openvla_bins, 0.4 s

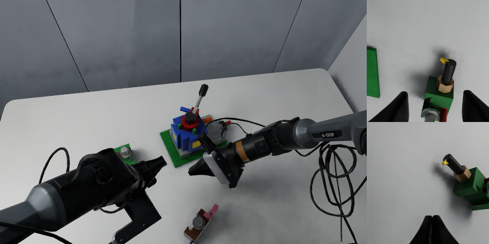R 26 125 655, -81 40 42, -54 -79 -29, 0. L -106 143 576, 0 29 96, -84 52 -16, 44. Camera 710, 0 -55 -83

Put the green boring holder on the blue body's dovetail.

128 128 128 128 128 128 0 114 120 132 108 115 75 114
